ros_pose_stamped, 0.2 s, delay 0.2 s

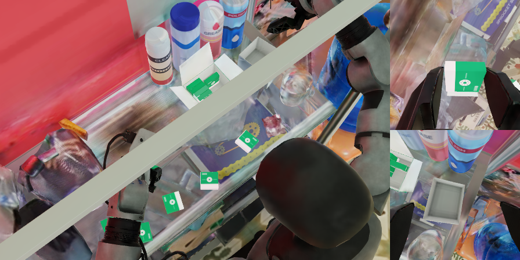R 374 -275 194, 49 20 -85, 39 -92 1, 82. L 309 118 54, 24 -43 -87, -88 -48 0, 38. Camera 15 222 959, 31 -24 -92, -61 -79 0
right_pose: {position: {x: 0.3739, y: -0.2751, z: 0.1937}, orientation: {x: -0.941, y: -0.195, z: -0.270, w: 0.049}}
right_gripper: {position: 0.0818}
left_pose: {position: {x: 0.3090, y: 0.1181, z: 0.0541}, orientation: {x: 0.833, y: -0.491, z: 0.218, w: 0.131}}
left_gripper: {position: 0.0377}

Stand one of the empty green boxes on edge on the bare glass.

right_pose: {position: {x: 0.3739, y: -0.2752, z: 0.1937}, orientation: {x: -0.941, y: -0.195, z: -0.270, w: 0.049}}
left_pose: {position: {x: 0.3253, y: 0.0981, z: 0.0599}, orientation: {x: 0.853, y: -0.372, z: 0.336, w: 0.148}}
left_gripper: {position: 0.0323}
